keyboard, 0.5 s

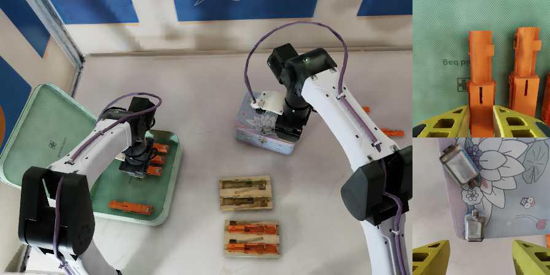R 150 738 400, 3 100 4, 40 -5 92, 49. L -261 812 335, -18 98 2, 19 2 98, 18. Camera 856, -8 89 46, 100 10 0

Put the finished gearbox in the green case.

R> f2 s2 e1 x1 L> f2 s1 z12
